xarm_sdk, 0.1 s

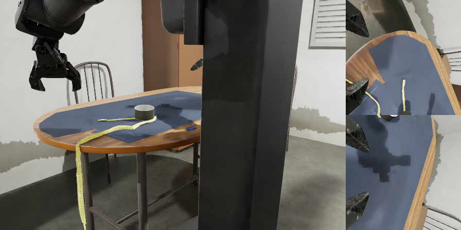R 386 -363 195, 62 42 -66, 59 -80 5, 81. L 253 324 171, 67 -25 -70, -39 -92 -5, 83. Camera -678 561 329, 77 -58 -25, -60 -80 0
right.set_servo_cartesian([386.3, -363.2, 194.9, 175.7, -48.2, 39.5])
right.set_gripper_position(729)
left.set_servo_cartesian([252.7, 324.2, 170.7, -176.3, -45.8, -25.8])
left.set_gripper_position(745)

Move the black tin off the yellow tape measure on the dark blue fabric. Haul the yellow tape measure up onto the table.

right.set_servo_cartesian([383.3, -312.7, 183.4, 175.4, -43.6, 48.8])
right.set_gripper_position(594)
left.set_servo_cartesian([245.4, 309.4, 153.4, -175.7, -40.5, -32.8])
left.set_gripper_position(619)
